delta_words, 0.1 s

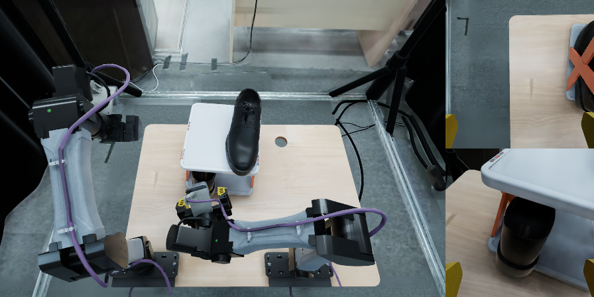R -51 738 278, -15 41 90, 96 -16 23, 92. L -272 571 392, 0 88 48, 100 -1 0, 93. Camera 892, 1 86 51, 100 -1 0

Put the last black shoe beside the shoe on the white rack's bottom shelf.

R right 13 up 51 away 31 tipnear 8 cw 2 tipright 8 open 1 L right 0
